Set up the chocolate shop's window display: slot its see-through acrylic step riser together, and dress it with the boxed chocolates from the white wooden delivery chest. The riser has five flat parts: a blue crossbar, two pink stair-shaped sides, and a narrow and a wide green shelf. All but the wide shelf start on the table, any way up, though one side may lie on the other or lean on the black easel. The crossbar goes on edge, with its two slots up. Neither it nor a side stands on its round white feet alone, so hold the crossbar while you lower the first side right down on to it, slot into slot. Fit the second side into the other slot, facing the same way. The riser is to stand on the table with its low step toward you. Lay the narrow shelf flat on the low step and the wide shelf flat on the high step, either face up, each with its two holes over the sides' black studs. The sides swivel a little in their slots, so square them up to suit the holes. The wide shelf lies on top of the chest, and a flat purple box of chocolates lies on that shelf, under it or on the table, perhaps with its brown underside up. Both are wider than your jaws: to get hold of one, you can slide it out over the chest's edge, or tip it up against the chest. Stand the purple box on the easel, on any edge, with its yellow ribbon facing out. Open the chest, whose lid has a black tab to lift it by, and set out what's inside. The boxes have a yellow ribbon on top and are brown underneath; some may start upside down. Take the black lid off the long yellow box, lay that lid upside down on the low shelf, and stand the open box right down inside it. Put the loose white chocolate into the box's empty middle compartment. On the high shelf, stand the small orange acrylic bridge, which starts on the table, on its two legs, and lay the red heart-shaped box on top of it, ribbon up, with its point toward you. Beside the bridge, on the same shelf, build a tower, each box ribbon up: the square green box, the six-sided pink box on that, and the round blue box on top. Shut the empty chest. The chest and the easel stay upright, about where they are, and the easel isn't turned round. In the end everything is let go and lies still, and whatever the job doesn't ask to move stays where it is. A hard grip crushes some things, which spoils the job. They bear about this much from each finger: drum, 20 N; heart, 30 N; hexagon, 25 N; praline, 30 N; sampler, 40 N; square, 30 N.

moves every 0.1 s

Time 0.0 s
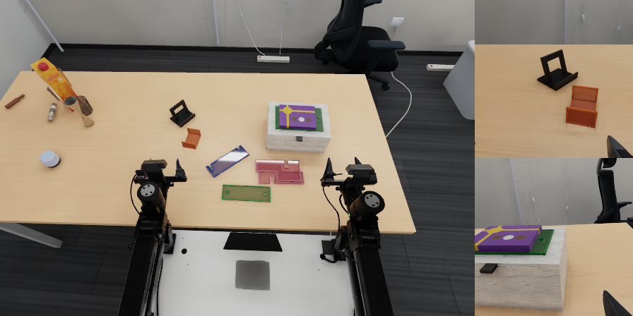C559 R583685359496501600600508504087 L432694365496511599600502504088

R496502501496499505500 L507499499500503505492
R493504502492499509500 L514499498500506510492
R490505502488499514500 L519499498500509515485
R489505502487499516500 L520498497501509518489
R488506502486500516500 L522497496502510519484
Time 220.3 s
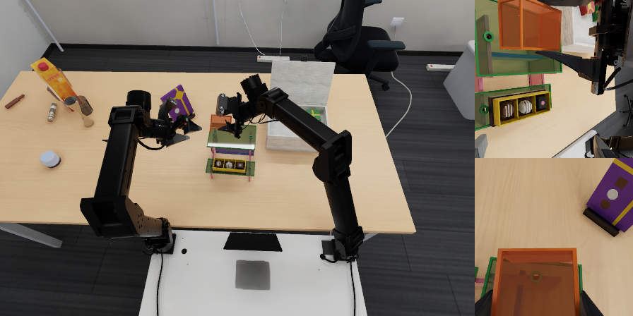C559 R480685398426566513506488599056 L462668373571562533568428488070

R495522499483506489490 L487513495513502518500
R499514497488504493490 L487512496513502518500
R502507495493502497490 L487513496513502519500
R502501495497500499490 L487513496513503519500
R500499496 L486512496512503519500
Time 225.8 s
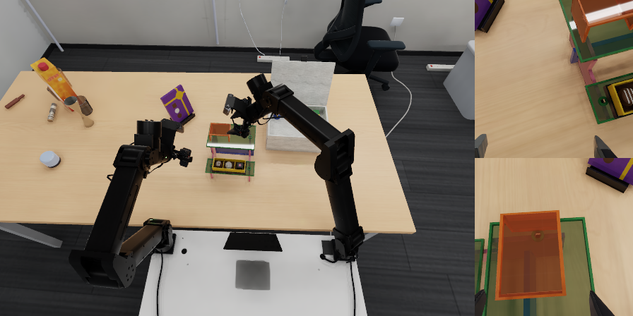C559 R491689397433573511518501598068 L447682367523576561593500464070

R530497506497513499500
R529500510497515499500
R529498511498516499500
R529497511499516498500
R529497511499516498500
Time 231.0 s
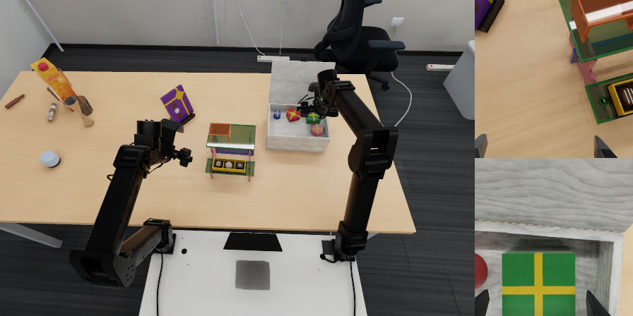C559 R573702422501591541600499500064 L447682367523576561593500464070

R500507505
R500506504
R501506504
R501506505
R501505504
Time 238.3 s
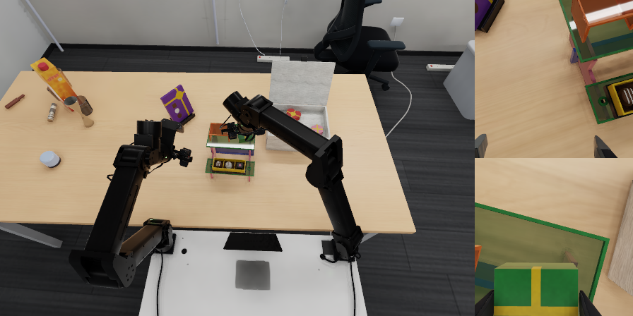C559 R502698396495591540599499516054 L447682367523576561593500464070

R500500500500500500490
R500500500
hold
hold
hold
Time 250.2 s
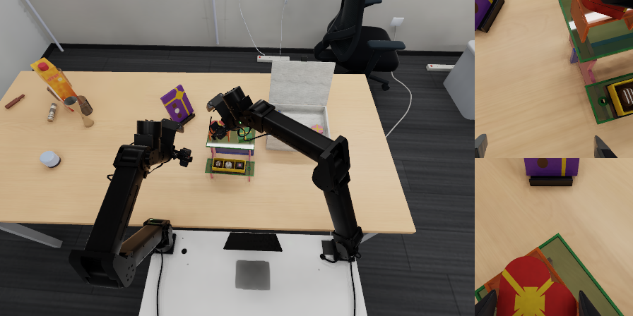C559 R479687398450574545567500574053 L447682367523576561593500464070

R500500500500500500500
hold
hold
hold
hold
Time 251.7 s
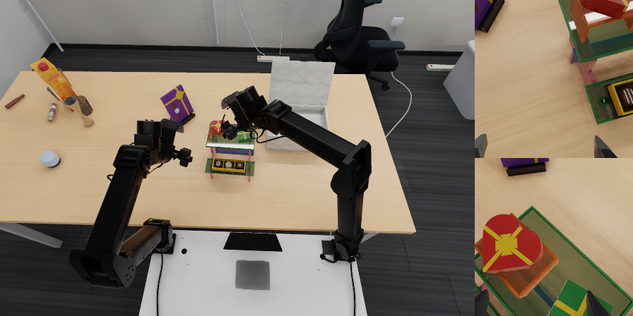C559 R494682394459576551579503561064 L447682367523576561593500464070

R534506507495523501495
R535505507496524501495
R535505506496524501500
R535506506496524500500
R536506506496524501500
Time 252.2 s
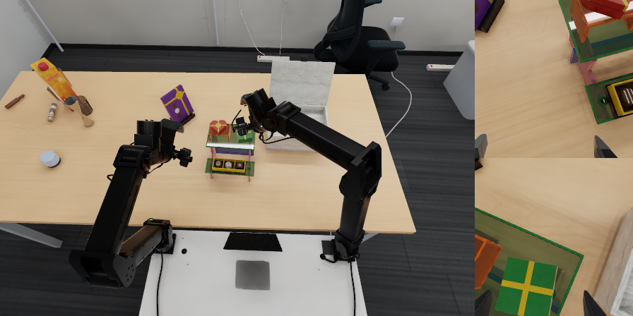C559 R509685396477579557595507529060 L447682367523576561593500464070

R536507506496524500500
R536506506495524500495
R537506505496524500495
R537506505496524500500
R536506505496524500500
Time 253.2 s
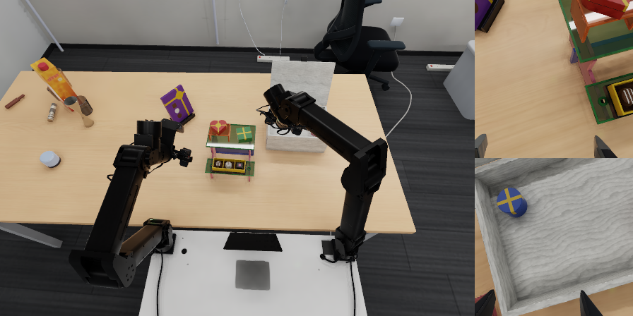C559 R541690400514586548591508459054 L447682367523576561593500464070

R537508504495523499495
R537508503495524499500
R536508502495524498500
R537507502496523498500
R536507502496522498500
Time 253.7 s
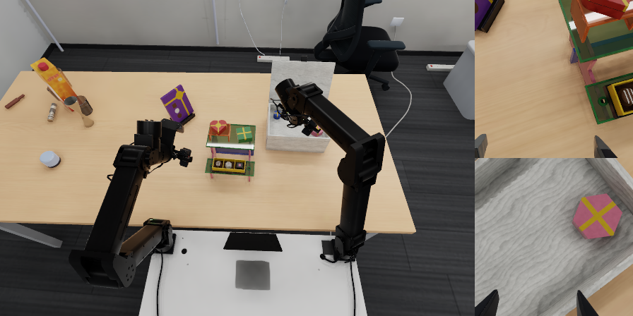C559 R556693402528590534571505429051 L447682367523576561593500464070

R525504501497515498500
R521504500497513498500
R519504500497513498500
R521505500497513498500
R519504499497511498500
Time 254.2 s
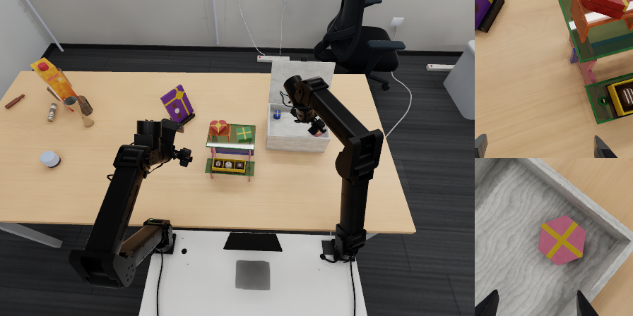C559 R565695403534591525555502416051 L447682367523576561593500464070

R515502499498509498500
R512502498498507498500
R511503498498506498500
R512503499498506498500
R512502499498507498500
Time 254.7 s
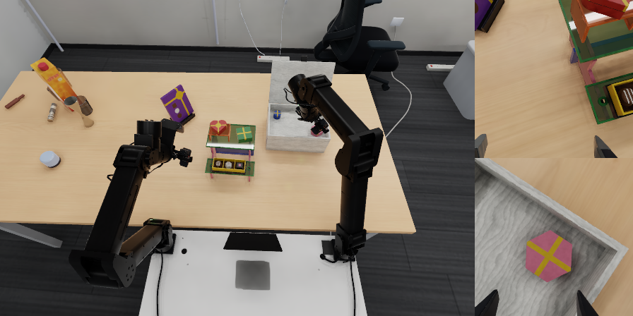C559 R569696404536591520546501411051 L447682367523576561593500464070

R511502499497506498500
R508502498498504498500
R505502497498502498500
R503501497
R503501497
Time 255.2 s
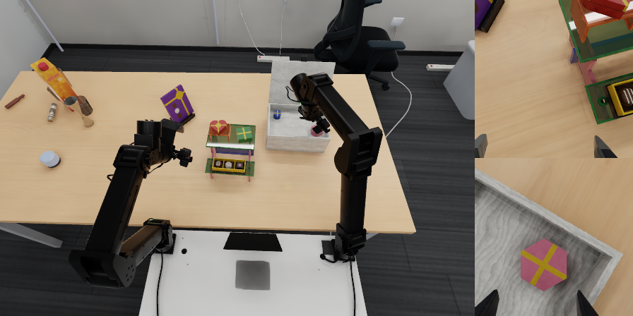C559 R571696404537591518543500410051 L447682367523576561593500464070

R503501498
R503501498
R502501498
R502500499
hold
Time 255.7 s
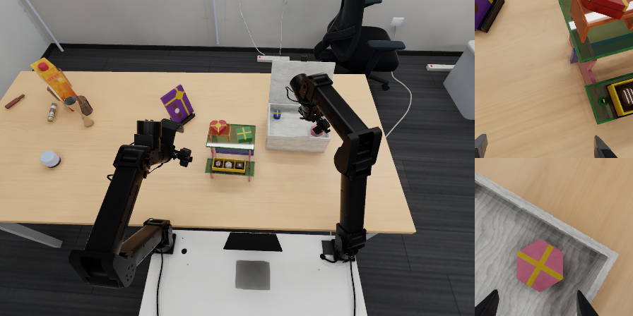C559 R571696403538591516542499409051 L447682367523576561593500464070

hold
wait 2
R501503501
R502505501
R502506502
R503506503
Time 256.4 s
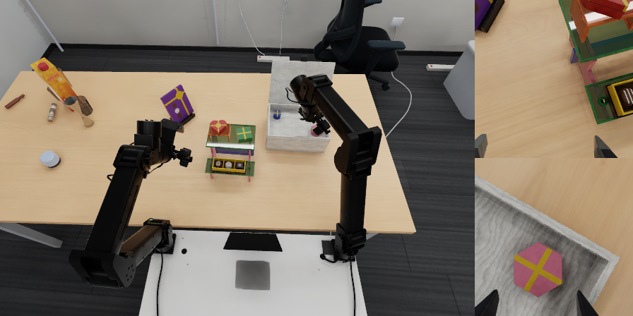C559 R572698403538591516542498409051 L447682367523576561593500464070

R503506503
R503507502
R503507502
R503507503
R503505503
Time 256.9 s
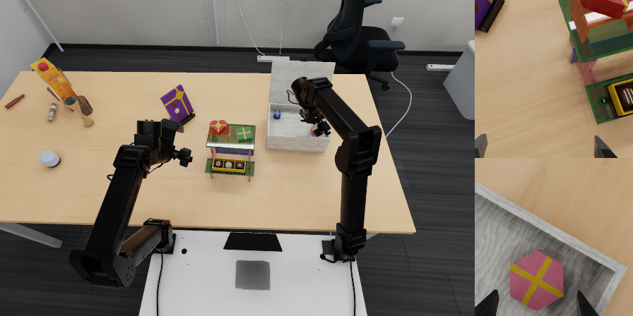C559 R574701404538591516542498409051 L447682367523576561593500464070

R503506503
R503507502
R503506502
R503506503501499501500
R503507503
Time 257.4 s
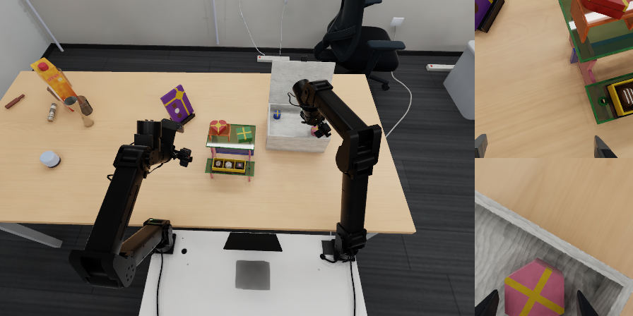C559 R575704405539591516542498409051 L447682367523576561593500464070

R502505503
R501503503
R502504502
R502504501
hold
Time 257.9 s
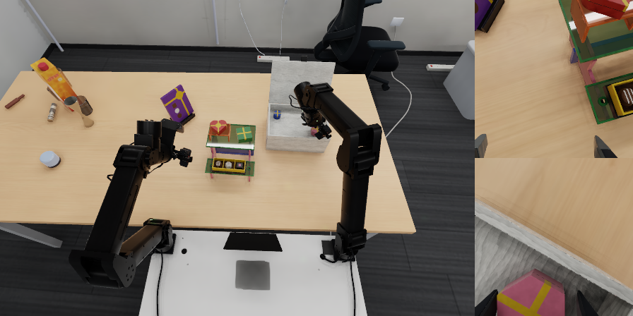C559 R577707405539591516542498409051 L447682367523576561593500464070

R499498501
R499498501
R499498501
R499499501
R499499500
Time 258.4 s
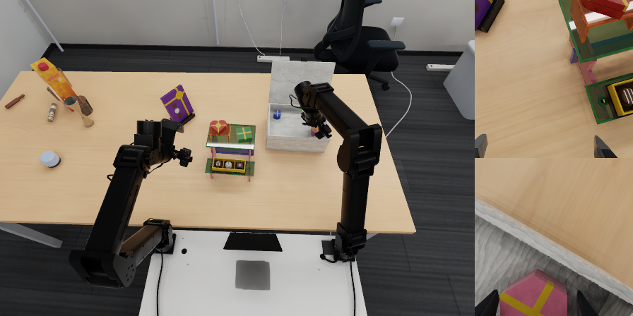C559 R576707406538591517542499409051 L447682367523576561593500464070

hold
hold
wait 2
R500500500500500501495
R500500500500500501495
R500500500500500500490
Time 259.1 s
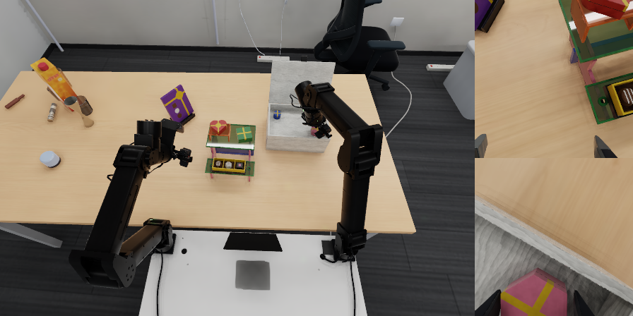C559 R576707405537591517542499409045 L447682367523576561593500464070

R500500500500500500490
R500500500500500500493
R500500500500500500494
R500500500500500500495
R500500500500500500495
R500500500500500500505
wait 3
R500495500
R500490500
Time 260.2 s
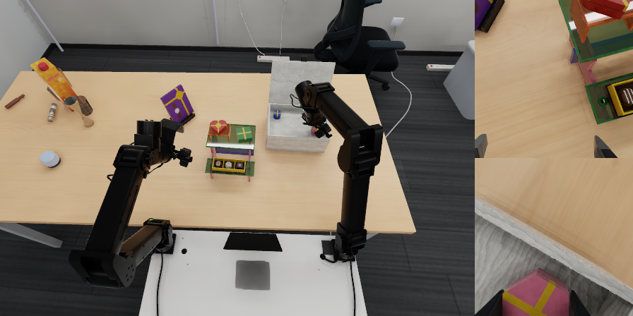C559 R576706406537591517542500409042 L447682367523576561593500464070

R495479499500498500500
R491471497499496500500
R482476495499490500500
R475484493498487499500
R470489494499484499500
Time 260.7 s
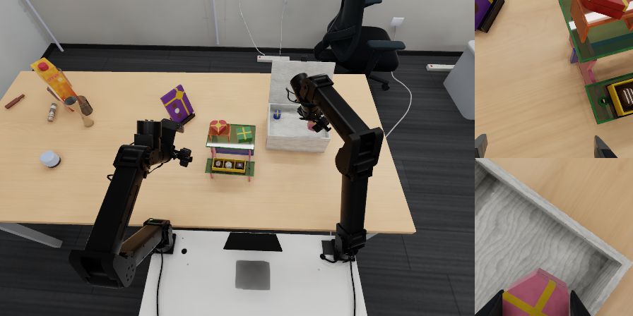C559 R569696405535591522554500416042 L447682367523576561593500464070

R469490494499484500500
R470490495500484500500
R470490496500484500500
R468490497501483500500
R468491497501483500500
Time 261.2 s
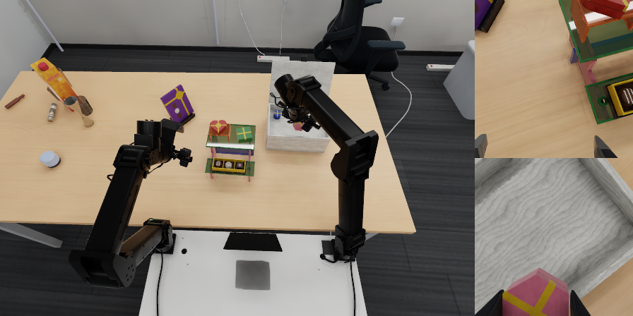C559 R554692402528591529574499433042 L447682367523576561593500464070

R467492497501483500500
R467493497501484500500
R467493497501484501500
R467494497500483501500
R466496497500483500500
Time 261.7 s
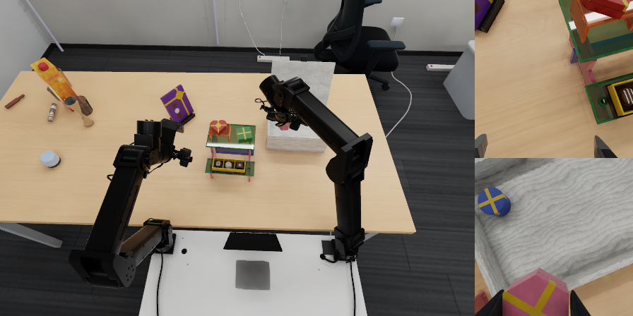C559 R539688400519591536589500454042 L447682367523576561593500464070

R466498497500483500500
R466500496500483500500
R466500497500483500500
R465500497500483500500
R465501497500482500500
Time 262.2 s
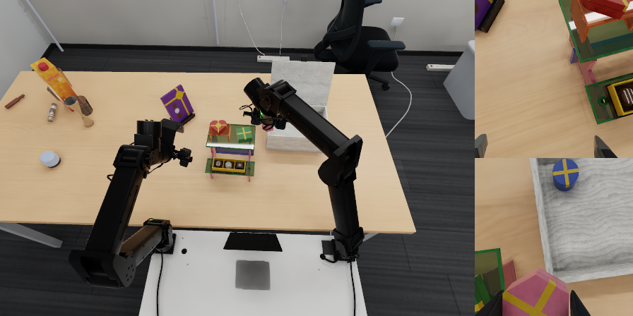C559 R523687398509591540598499480042 L447682367523576561593500464070

R465502496500482500500
R467503497501483500500
R477503499500489500500
R480503500500491500500
R482504499500492500500
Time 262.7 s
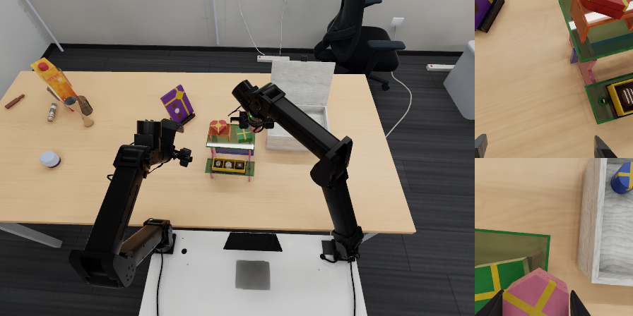C559 R512688397501591541600499500042 L447682367523576561593500464070

R482504497500491500500
R483504498500492501500
R489502501500495501500
R490502501500496501500
R490502500500496501500
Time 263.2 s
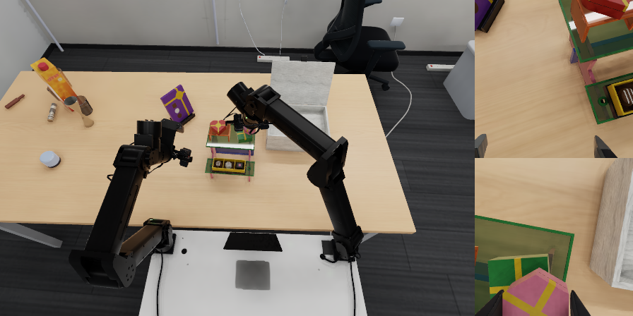C559 R507689396497591541600499510042 L447682367523576561593500464070

R489502499500495500500
R488502500500495501500
R489503500500496501500
R491503500500497501500
R493502501
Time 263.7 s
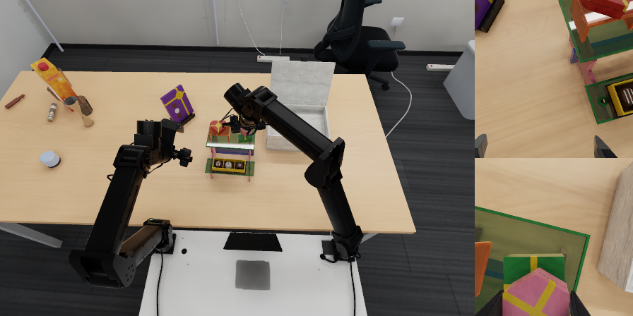C559 R503689396495591541599499515042 L447682367523576561593500464070

R494501501
R495501501
R496501501
R497502501
R497502501
R497502501
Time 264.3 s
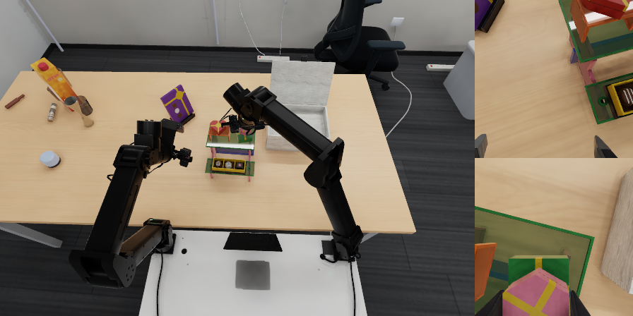C559 R503689396494591541599499516042 L447682367523576561593500464070

R498501500
hold
hold
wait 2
R500502500
R500504500
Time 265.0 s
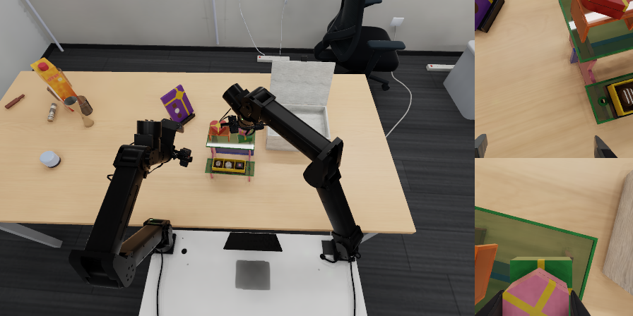C559 R502690396494591541599500516042 L447682367523576561593500464070

R500506499500499500500
R501504499
R500504500
R501504501
R501502500
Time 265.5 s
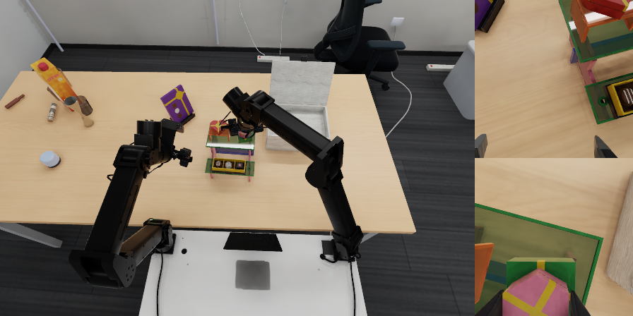C559 R502693396493591541599500517042 L447682367523576561593500464070

R501504500
R501507500
R501507500
R500500500
R500500500500500500500
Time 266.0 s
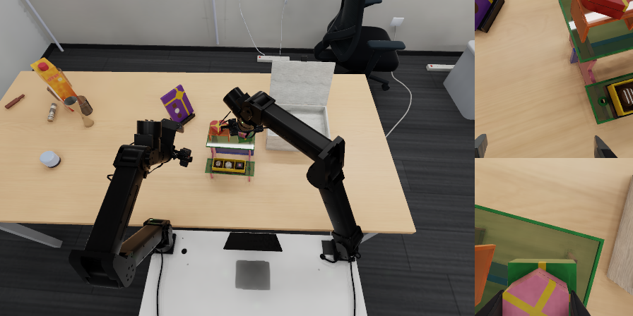C559 R502693396492591542599501517042 L447682367523576561593500464070

R501501499
R501501499
R501501499
R501501499
R502502499500500500514
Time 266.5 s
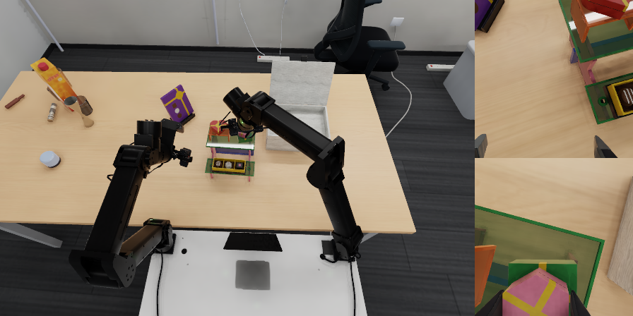C559 R502693396492591542599501517044 L447682367523576561593500464070

R501501499500500500510
R501500499500500500505
R500498500
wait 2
R501496499
R501495498
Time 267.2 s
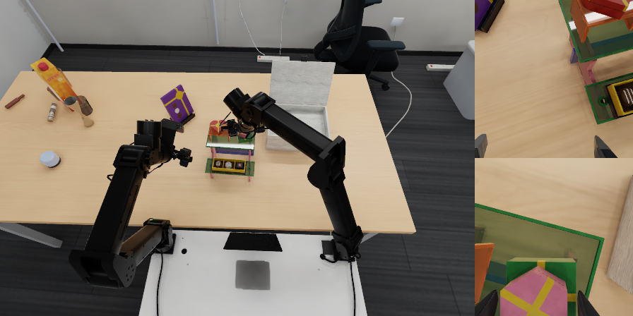C559 R502693396492591542599501517052 L447682367523576561593500464070

R503484493
R506475488499499499500
R512477493500495499500
R518487501501492500500
R522500511501489500500
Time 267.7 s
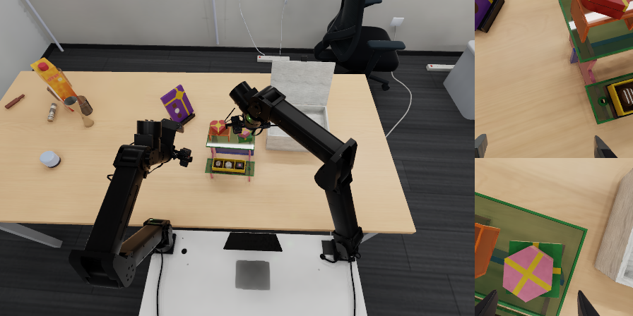C559 R507685393489590542597501524052 L447682367523576561593500464070

R522507520502487500500
R521509522503485501500
R520508521503484501500
R519507521504484502500
R519507521504485502500
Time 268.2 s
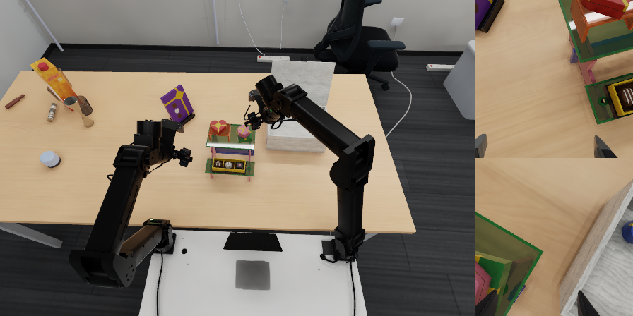C559 R519689403479589541590501543052 L447682367523576561593500464070

R519508521503485501500
R519508520503484501500
R520509520503484501500
R520511520502484501500
R519511520502484501500
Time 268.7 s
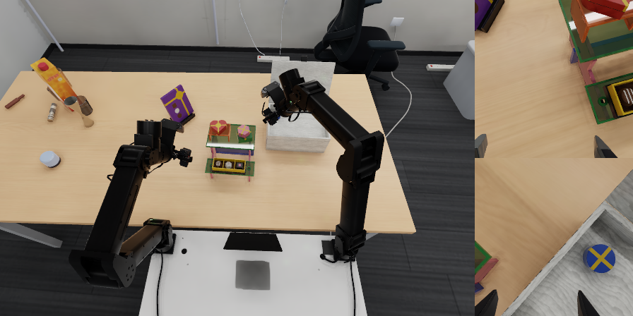C559 R530692412469587539579500562052 L447682367523576561593500464070

R518512518502484501500
R510507511501489502500
R508506510501490502500
R507506509501490502500
R509508509500491501500
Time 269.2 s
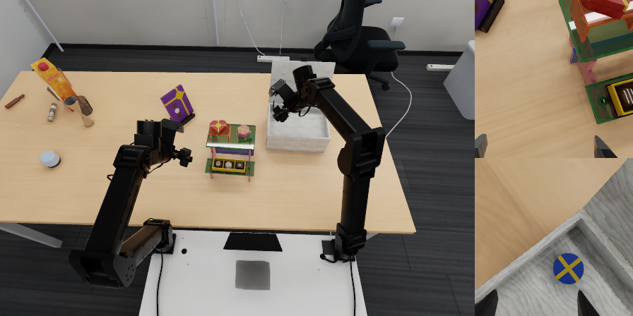C559 R537694418462585537568499573052 L447682367523576561593500464070

R509508507499493501500
R502506502499495501500
R501505501499495501500
R502505503499495501500
R504506504499495501500
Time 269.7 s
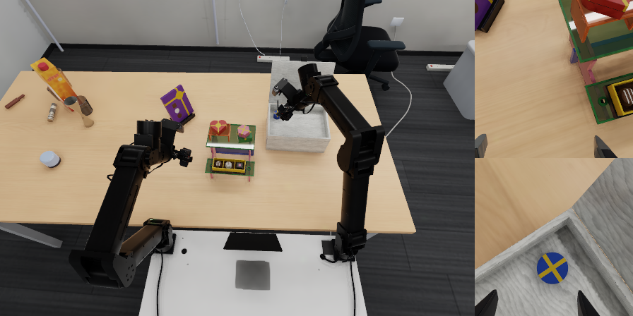C559 R540695421459584535562498578052 L447682367523576561593500464070

R505507503499496501500
R504506503499496501500
R502505502499496502500
R500505501498497502500
R499505499498498501500
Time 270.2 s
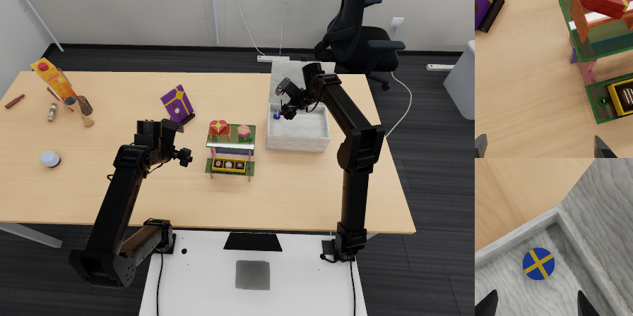C559 R542696422458584534560498580052 L447682367523576561593500464070

R498504498
R498504498
R498504498
R498504499
R498503499
R499502499
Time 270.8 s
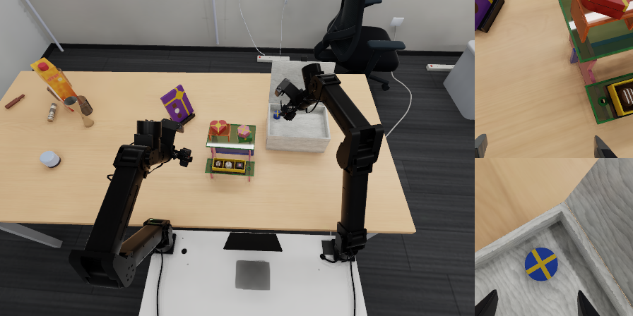C559 R542697422457584532559499581052 L447682367523576561593500464070

hold
hold
hold
R495507503500501501500
R491513507
R487519509500502501500
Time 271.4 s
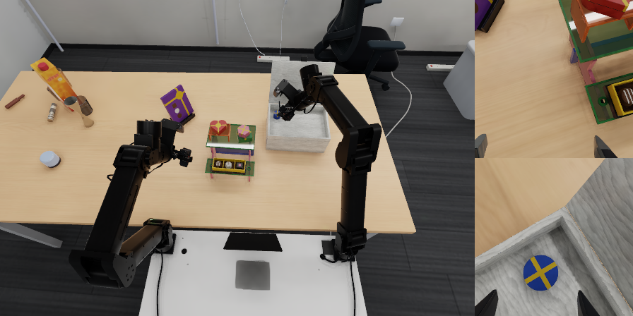C559 R540700423456584532559500581052 L447682367523576561593500464070

R487521510500503501500
R490515509500503501500
R494511508500503500500
R498506505501502499495
R500501504502502499495
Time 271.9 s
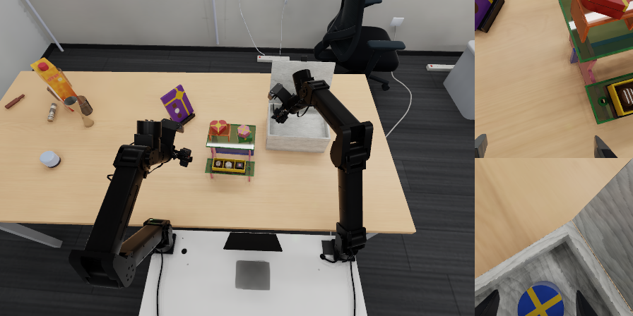C559 R536706426455583532560501580049 L447682367523576561593500464070

R501500503501502499490
R502500502500502499490
R502499502501502499490
R502500501500501499490
R501500501500501499490
